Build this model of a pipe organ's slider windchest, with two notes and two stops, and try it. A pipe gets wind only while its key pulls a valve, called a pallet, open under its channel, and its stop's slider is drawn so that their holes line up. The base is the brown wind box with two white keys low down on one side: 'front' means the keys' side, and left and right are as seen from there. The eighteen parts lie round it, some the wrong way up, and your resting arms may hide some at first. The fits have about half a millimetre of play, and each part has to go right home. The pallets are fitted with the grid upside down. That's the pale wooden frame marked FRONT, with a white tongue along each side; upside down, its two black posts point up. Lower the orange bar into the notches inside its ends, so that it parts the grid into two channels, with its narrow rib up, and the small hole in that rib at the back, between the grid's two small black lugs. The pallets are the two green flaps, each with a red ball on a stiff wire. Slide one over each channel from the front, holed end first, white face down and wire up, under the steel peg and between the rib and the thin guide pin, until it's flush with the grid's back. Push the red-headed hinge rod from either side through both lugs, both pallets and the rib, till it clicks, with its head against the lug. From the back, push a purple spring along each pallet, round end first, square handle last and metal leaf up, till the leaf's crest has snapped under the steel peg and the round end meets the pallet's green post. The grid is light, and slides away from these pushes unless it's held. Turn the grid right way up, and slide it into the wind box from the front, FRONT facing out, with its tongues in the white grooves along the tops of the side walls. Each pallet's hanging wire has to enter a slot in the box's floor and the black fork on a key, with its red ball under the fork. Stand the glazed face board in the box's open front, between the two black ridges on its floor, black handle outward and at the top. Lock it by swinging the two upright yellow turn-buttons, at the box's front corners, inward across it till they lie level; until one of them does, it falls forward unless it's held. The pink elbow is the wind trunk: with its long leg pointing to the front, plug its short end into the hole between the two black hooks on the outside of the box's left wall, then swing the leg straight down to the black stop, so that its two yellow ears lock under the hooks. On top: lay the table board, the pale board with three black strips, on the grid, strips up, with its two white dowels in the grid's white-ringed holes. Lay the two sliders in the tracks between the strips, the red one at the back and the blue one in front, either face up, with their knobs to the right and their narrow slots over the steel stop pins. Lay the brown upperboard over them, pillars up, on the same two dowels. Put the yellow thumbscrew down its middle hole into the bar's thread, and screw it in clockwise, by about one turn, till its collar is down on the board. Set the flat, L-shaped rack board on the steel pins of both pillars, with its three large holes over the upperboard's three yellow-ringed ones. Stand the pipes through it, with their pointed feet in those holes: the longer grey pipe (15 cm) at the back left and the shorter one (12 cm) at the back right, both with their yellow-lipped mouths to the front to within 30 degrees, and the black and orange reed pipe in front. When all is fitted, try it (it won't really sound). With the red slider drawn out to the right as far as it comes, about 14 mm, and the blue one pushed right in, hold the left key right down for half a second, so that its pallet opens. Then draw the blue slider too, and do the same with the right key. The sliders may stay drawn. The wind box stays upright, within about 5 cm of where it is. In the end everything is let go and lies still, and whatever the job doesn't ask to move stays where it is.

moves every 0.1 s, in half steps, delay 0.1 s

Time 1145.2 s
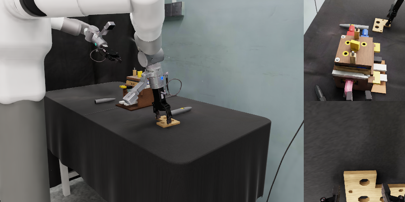C515 R510586489518598512444500583064e492479415 L455538591564555447438498422020e348475588

R502512502
R502512502
R502512502
R500512502
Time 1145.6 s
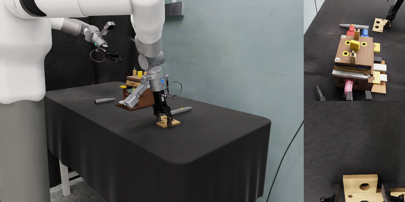C515 R510588489518598512444500583064e493480416 L455538591564555447438498422020e348475588

R502508502
R502508502
R502506500500500500460
R500502500500500502460
